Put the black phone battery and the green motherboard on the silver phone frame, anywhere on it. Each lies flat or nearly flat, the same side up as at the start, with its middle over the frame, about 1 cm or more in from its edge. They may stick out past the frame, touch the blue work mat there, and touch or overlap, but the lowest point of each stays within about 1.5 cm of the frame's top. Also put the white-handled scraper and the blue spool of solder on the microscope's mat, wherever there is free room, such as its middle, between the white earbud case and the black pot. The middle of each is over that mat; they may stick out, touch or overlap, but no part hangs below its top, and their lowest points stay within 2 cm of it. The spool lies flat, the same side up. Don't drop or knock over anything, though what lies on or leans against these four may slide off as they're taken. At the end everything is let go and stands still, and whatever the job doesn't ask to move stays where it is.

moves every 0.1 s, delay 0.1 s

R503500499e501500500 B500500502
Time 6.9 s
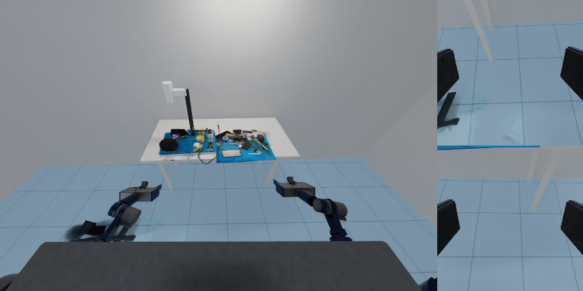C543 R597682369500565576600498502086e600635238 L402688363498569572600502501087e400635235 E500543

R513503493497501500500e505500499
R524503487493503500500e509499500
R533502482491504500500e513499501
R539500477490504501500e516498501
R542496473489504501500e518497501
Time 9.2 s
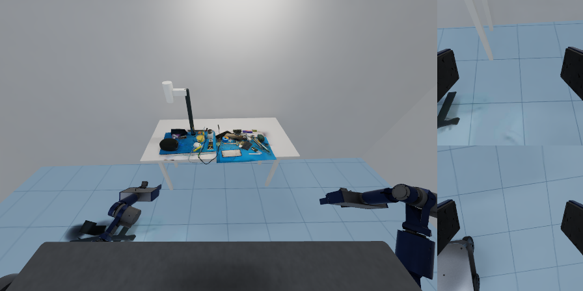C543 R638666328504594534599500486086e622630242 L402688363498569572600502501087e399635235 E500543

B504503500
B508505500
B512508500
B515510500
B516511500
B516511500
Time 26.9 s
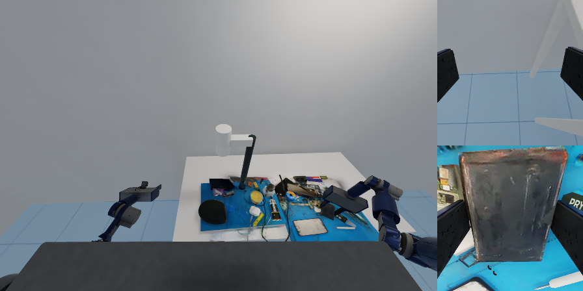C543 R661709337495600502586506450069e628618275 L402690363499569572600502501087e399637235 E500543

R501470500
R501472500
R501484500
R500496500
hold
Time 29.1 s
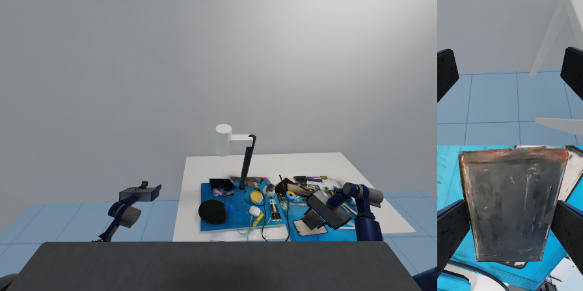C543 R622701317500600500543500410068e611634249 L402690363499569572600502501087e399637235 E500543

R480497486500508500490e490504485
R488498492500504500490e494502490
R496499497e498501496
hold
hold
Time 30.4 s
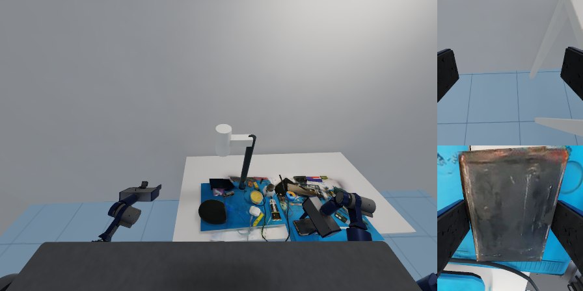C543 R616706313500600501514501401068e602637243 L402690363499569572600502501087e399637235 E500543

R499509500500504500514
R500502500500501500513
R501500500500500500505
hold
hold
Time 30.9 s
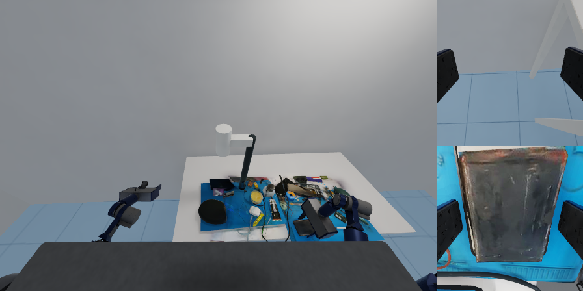C543 R616709313500600501510501401081e601637243 L402690363499569572600502501087e399637235 E500543

hold
R500493500
R500486500
R500484500
R500484500
R500484500
R500485500
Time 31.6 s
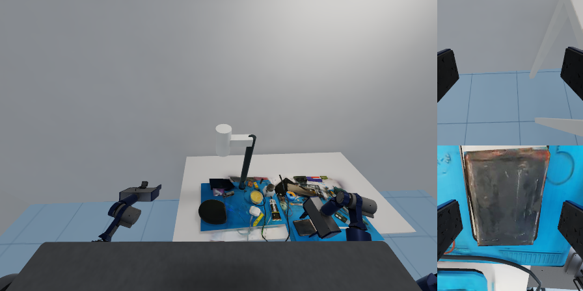C543 R615702312500600500510500401081e601637244 L402690363499569572600502501087e399637235 E500543

R500491500
R500497500
hold
hold
R504501503500502499500e501499504
R513502511500507499500e504498512
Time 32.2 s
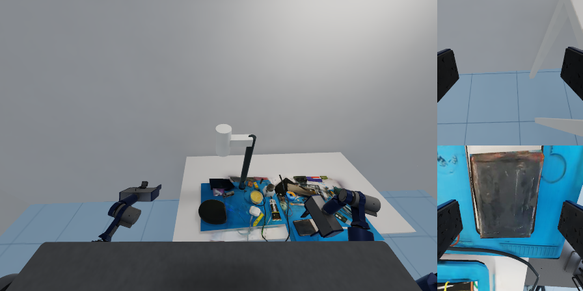C543 R616700312500600500509500400081e602636247 L402690363499569572600502501087e399637235 E500543

R526502521500513499500e508495523
R537501528500519498500e511492532
R544499533500524497500e513489538
R546497535501527498500e514485542
R546495535501527499500e515481543
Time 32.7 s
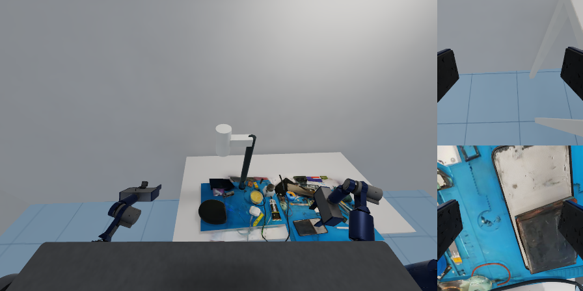C543 R634700327503600499472500404081e607632261 L402690363499569572600502501087e399637235 E500543

R543493533501527500500e516478543
R537491530501526501500e515476539
R529491526501523502500e513476534
R522491522501518502500e511478527
R515493516501513502500e508483519
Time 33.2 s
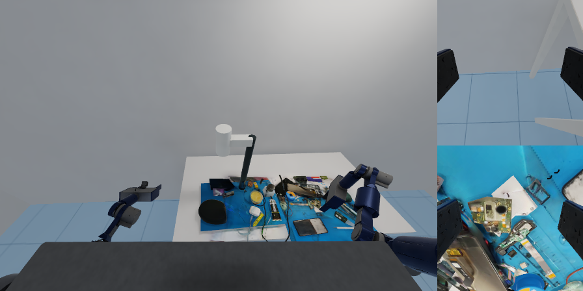C543 R652697342500600500432500427081e614621280 L402690363499569572600502501087e399637235 E500543

R508495509501508501500e505490511
R503498503500503500500e501497503
hold
hold
hold
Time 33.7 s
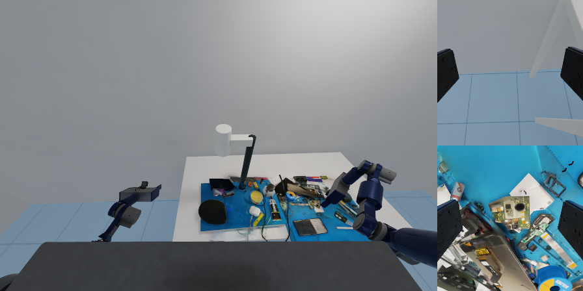C543 R654696344500600500428500430081e616618284 L402690363499569572600502501087e399637235 E500543

hold
R500504500500500500483
R500509501501501500483
R500511501500501500493
R500510500
R500508500
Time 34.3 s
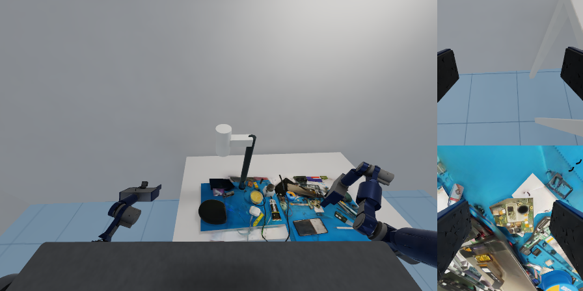C543 R654700344500600500427500431065e616618284 L402690363499569572600502501087e399637235 E500543

R500504500
R499503500
R499504500
R500505500
R500505500
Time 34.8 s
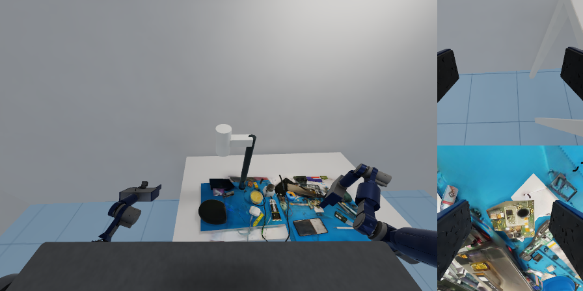C543 R654702344500600500427500431065e616617284 L402690363499569572600502501087e399637235 E500543

R500505500
R500504500
hold
hold
hold
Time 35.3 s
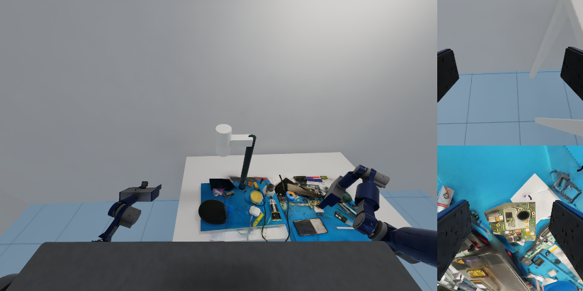C543 R654704344500600500427500431065e616617284 L402690363499569572600502501087e399637235 E500543

hold
R500506500
R500513499501499500500
R500518499
R500520500
R499512500499500500494
R500503500500500500494
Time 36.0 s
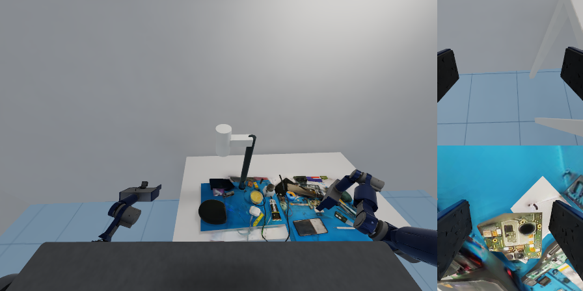C543 R654711343500600500427500431062e616617285 L402690363499569572600502500087e399637235 E500543

R500500500500500500491
R500500500500500500493
R499500500500500500491
R499500500500500500492
R500500500500500500495
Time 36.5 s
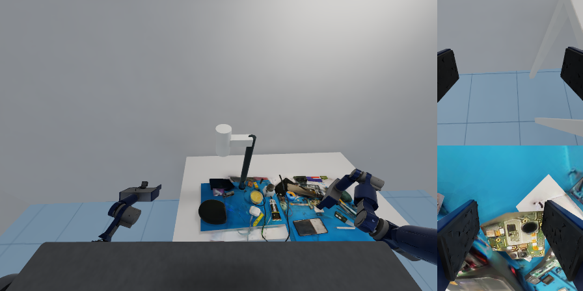C543 R655710345501600501428501431049e617616285 L402690363499569572600502501087e399637235 E500543

hold
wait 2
R503497498
R506494497
R504485493
R501476491
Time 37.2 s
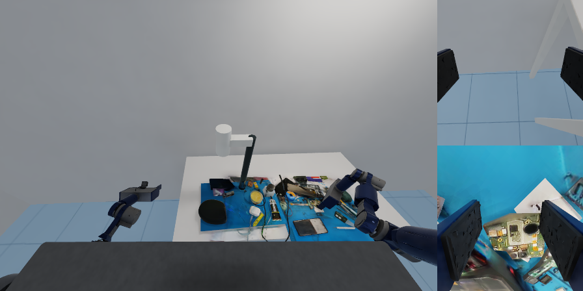C543 R656706342501600501427501431047e617618283 L402690363499569572600502501087e399637235 E500543

R500474490
R499475490
R499486495
R500497499
hold
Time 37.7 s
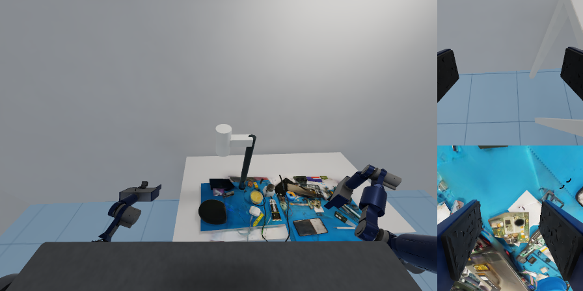C543 R657698339501600501427501431047e616621280 L402690363499569572600502501087e399637235 E500543

hold
hold
R499501504500499500517
R498502508500499500517
R497503510500500500505
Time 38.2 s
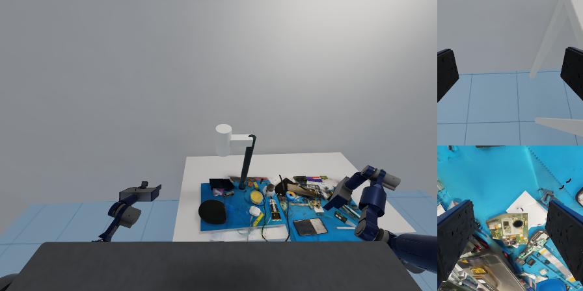C543 R656699340500600500428500431064e616620281 L402690363499569572600502500087e399637235 E500543

R497503510
R498505507
R499507504
R500507502
R500506501
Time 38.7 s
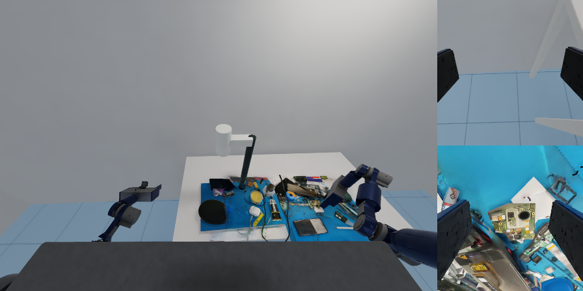C543 R654702344500600500428500430064e616618283 L402690363499569572600502501087e399637235 E500543

R500505500
R500505500
R500505500
R500505500
R500503500
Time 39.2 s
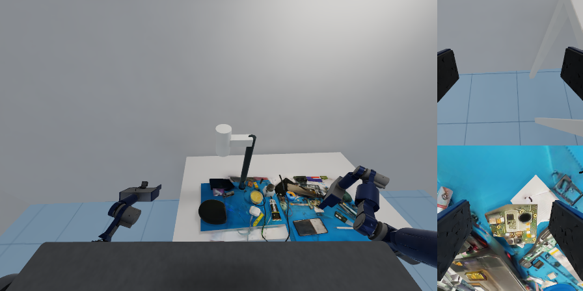C543 R654705344500600500428500430064e616618284 L402690363499569572600502501087e399637235 E500543

hold
hold
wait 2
R499505499500502500500
R499509499501503499500
R499507499
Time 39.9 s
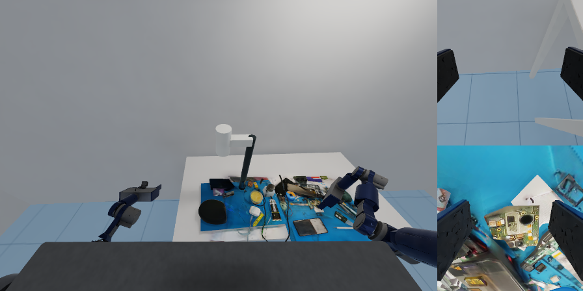C543 R655706344501600501427502432064e616618284 L402690363499569572600502501087e399637235 E500543

R500505500
R500506499
R500505500
R499505501
R500505500
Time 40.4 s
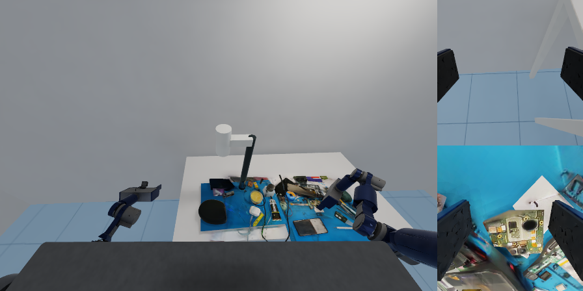C543 R654710344501600501426502432064e615618284 L402690363499569572600502501087e399637235 E500543

R500505500
R500504500
hold
hold
hold
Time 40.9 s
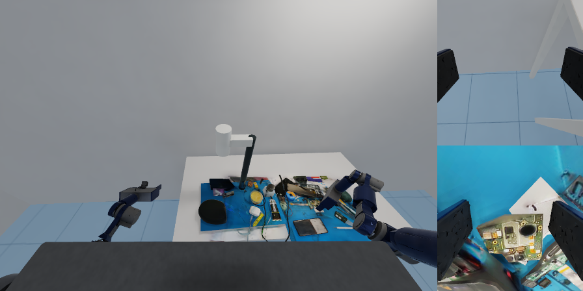C543 R654711343501600501427501432064e616618284 L402690363499569572600502501087e399637235 E500543

hold
hold
R501499500
R500499501500500500492
R500500501500500500492
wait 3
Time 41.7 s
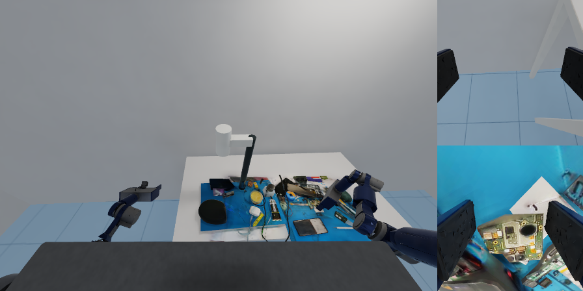C543 R654711343501600501426501432058e616617284 L402690363499569572600502501087e399637235 E500543

hold
R500499500500500500494
R500499500500500500494
R501499500500500500491
R500500500500500500492
R500500500500500500493
hold
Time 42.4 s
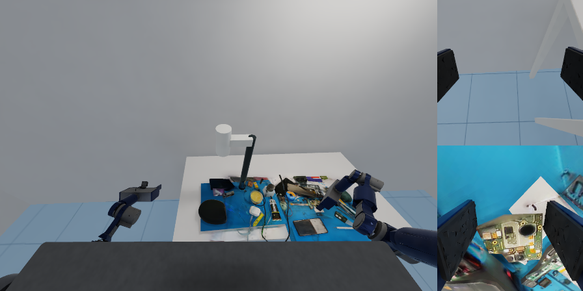C543 R654711343501600501426501432055e616618284 L402690363499569572600502501087e399637235 E500543

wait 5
R501498499
R502497498
R504497496
R505497495
R503487493
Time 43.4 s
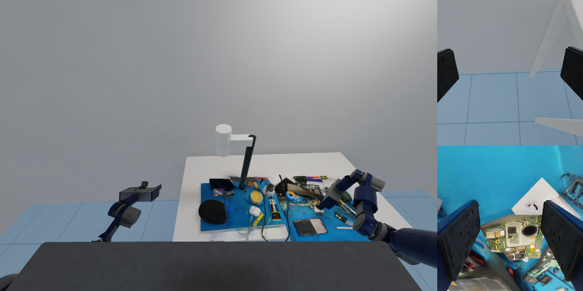C543 R655710343501600501426502432049e616618283 L402690363499569572600502501087e399637235 E500543

R501476492
R500500500
R500500500
R499493498
R500496499
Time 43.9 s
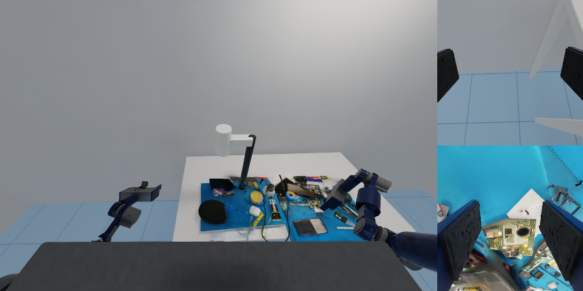C543 R655705340501600501426501433048e616620281 L402690363499569572600502501087e399637235 E500543

hold
hold
R497502503500498500516
R494504506499496501516
R495507506499497501505
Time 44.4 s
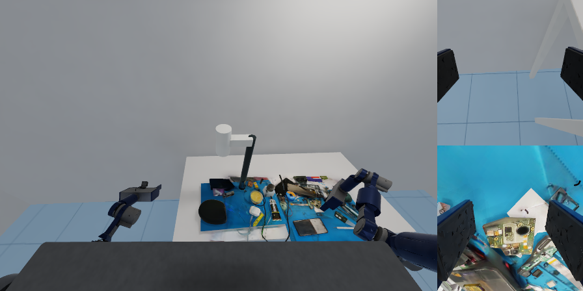C543 R654706342500600501428500431064e616619282 L402690363499569572600502501087e399637235 E500543

R497508504
R499506502
R500505500
R500505500
R499505500
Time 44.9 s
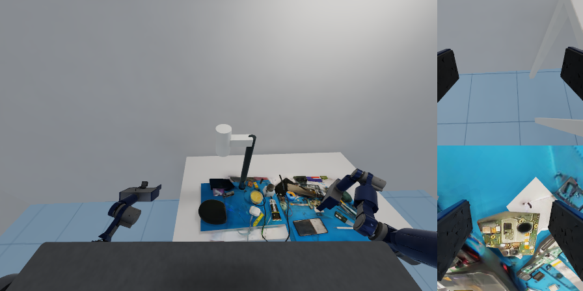C543 R653710343500600500428500430064e616618284 L402690363499569572600502501087e399637235 E500543

R499505500
R500505500
R500503500
hold
hold
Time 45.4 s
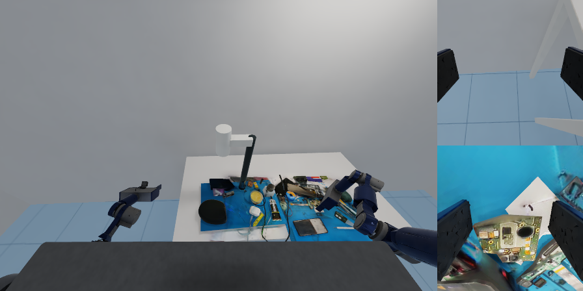C543 R653711343499600500428500430064e616617284 L402690363499569572600502501087e399637235 E500543

hold
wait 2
R500500499500499500493
R500500500500499500493
hold
hold
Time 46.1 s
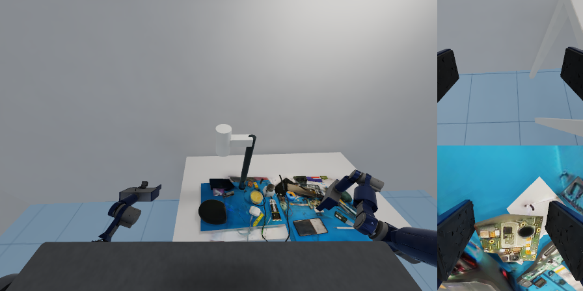C543 R653711343500600500429500430058e616617284 L402690363499569572600502501087e399637235 E500543

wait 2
R500499500500500500495
R500500500500500500495
R500500500500500500493
R500499500500500500494
R500500500500500500495
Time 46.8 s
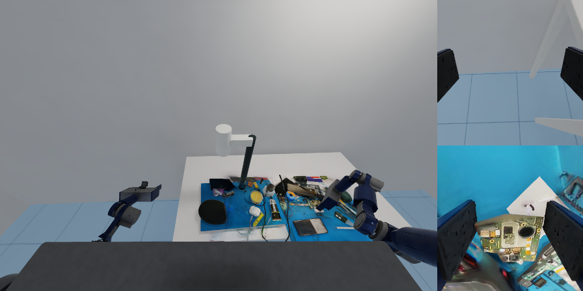C543 R653711343500600500429500430055e616617284 L402690363499569572600502501087e399637235 E500543

R500500500500500500505
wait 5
R501500499
hold
R501499499
R502499499
R503499498
R503499498
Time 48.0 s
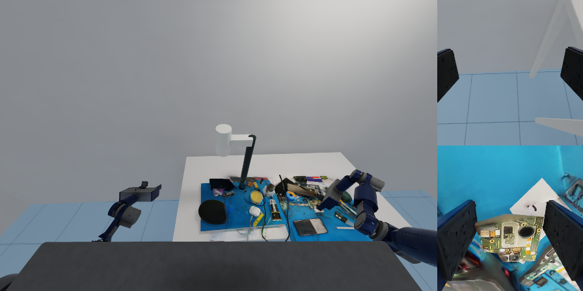C543 R654710343500600501429501429055e616617284 L402690363499569572600502501087e399637235 E500543

R502499498
R502499499
hold
hold
hold
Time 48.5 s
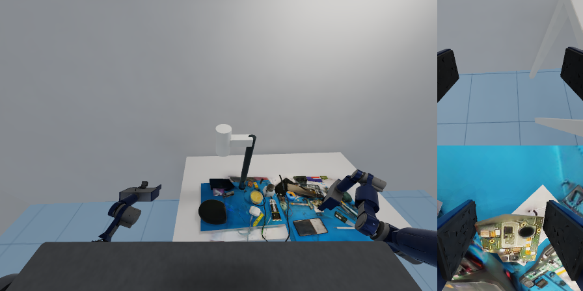C543 R655710343500600500429501429055e617618283 L402690363499569572600502501087e399637235 E500543

hold
R501496497
R501493495
R500485494
R500479493
R500477493
R500477493
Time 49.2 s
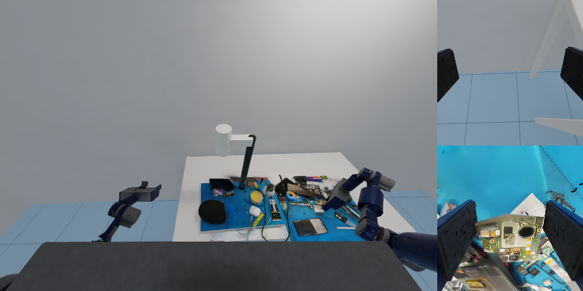C543 R657701339501600500429501429055e617620280 L402690363499569572600502501087e399637235 E500543

R500487496
R500497499
hold
hold
R501500498500498500500e501501497
R501501492500490499500e503506489
